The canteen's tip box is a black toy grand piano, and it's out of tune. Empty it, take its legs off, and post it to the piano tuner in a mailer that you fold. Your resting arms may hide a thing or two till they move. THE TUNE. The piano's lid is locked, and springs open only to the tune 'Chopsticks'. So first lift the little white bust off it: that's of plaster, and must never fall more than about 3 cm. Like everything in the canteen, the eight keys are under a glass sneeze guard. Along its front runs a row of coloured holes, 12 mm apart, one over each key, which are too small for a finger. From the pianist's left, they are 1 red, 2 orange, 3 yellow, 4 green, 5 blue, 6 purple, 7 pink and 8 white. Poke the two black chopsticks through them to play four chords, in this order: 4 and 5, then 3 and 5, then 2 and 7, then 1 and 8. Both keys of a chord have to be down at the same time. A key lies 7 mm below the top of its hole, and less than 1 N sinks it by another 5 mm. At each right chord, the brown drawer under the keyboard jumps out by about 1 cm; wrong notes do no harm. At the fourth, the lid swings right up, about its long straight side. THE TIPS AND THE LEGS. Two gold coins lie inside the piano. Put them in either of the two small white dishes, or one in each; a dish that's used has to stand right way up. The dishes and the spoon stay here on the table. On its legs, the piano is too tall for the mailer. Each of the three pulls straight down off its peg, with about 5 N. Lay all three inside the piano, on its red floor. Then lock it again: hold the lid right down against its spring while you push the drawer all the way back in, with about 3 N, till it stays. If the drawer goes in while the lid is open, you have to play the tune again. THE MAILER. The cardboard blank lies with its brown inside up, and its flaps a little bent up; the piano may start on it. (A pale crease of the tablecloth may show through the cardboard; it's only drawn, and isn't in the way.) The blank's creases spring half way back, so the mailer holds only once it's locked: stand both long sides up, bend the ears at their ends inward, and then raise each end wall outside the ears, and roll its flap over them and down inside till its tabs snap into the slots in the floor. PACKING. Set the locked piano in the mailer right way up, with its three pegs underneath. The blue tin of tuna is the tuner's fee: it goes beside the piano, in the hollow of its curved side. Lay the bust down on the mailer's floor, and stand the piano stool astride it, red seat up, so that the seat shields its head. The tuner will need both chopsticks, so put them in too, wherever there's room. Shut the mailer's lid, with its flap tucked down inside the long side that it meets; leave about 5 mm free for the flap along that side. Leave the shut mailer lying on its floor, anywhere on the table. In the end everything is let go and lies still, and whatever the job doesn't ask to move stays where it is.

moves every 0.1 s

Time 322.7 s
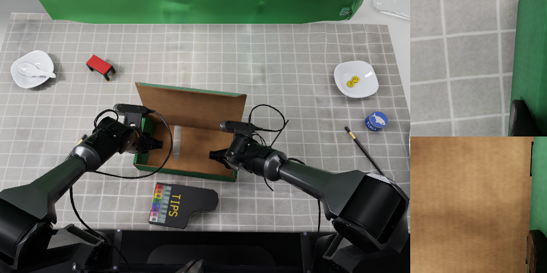C570 R518706308503598521599499489008 L452702319502598522599501488012

R503507496 L499507500500499499486
R504507496 L500507500500499499491
R504507496 L501507499500499499493
R504507495 L501507499500499499493
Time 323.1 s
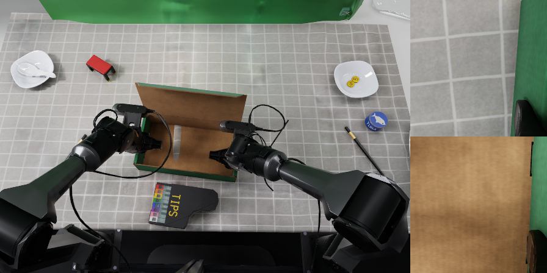C570 R518706308503598521599499489008 L452702319502598522599501488009

R503506495 L501507499500499499493
R503507495 L501507499
R504507496 L501507499
R504506496 L501507499
R504507496 L501507499
R503507496 L501507499
R503507495 L501507499
R503506495 L501507499
R504506496 L501507499
R504507496 L501507499
R504507496 L501507499
R503506496 L501507499
R503507495 L501507499
R503507495 L501507499
R502503498499500499540 L501507499500499499540
R501500501500499500540 L501507499500499499540
R500485498500499500534 L500491496500499499534
R499469495500499500514 L500472495501499499515
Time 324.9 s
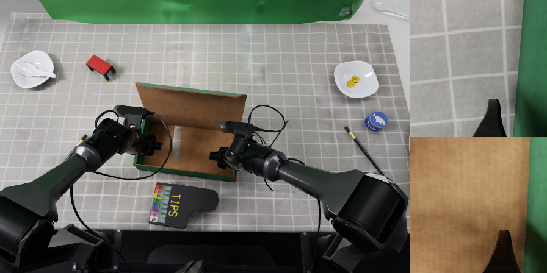C570 R519706307504598520599498489050 L451702318502598521599501488050

R498457493 L500459492
R496451491 L500453490
R511461495499498501500 L512465485500500498500
R526471499497497499500 L524477479499501498500
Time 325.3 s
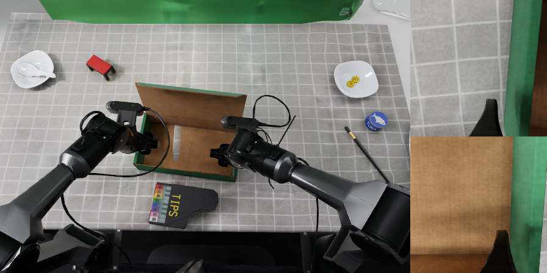C570 R520693306504598520599498490051 L452691315501598521599501488052

R535478502496496498500 L530485477498500497500
R541486505494495498500 L530488476498499497526
R543492507493493498500 L530490474499499497526
R543496508493492498500 L530491472499499498514
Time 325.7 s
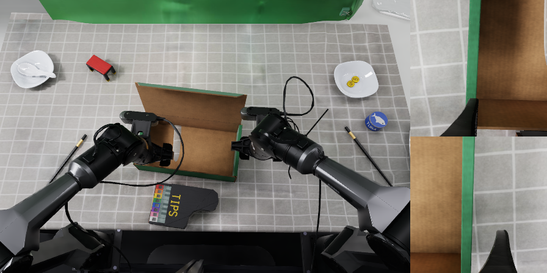C570 R534690309506599514600494495051 L462689306504598518599498488077

R542497510493491499531 L527491470499499498500
R541497512494491500531 L524492470498500499500
R540497513494491501517 L523492469
R526497508496493501500 L515492480
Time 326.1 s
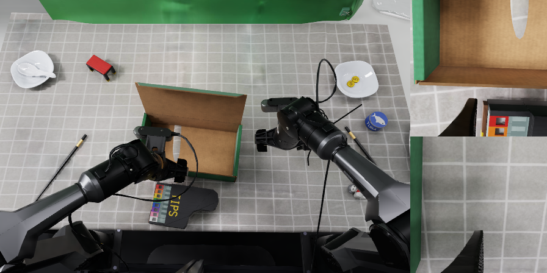C570 R546690313507599507600493503082 L470689297505599515599497488078

R526497509497493502500 L513492479500499499500
R529498514497493502500 L514492474
R535498518497492503500 L516492468500500499500
R536498520498491503500 L514493465
